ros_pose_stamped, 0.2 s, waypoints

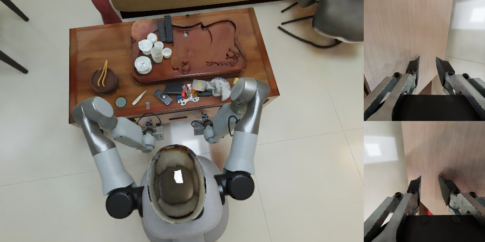R 409 -204 154, 59 -1 -81, 81 1 59, 30. L 410 144 154, 59 -1 -81, -81 0 -59, 29. Camera 71 -14 1398, 25 -4 -97, -14 -99 0
right_pose: {position: {x: 0.4089, y: -0.2043, z: 0.1544}, orientation: {x: 0.671, y: 0.673, z: 0.216, w: 0.223}}
right_gripper: {position: 0.0302}
left_pose: {position: {x: 0.4097, y: 0.1435, z: 0.1543}, orientation: {x: -0.671, y: 0.674, z: -0.220, w: 0.215}}
left_gripper: {position: 0.0291}

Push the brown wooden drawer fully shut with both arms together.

right_pose: {position: {x: 0.4270, y: -0.2028, z: 0.1573}, orientation: {x: 0.671, y: 0.671, z: 0.220, w: 0.226}}
right_gripper: {position: 0.0303}
left_pose: {position: {x: 0.4295, y: 0.1438, z: 0.1571}, orientation: {x: -0.670, y: 0.672, z: -0.225, w: 0.220}}
left_gripper: {position: 0.0298}
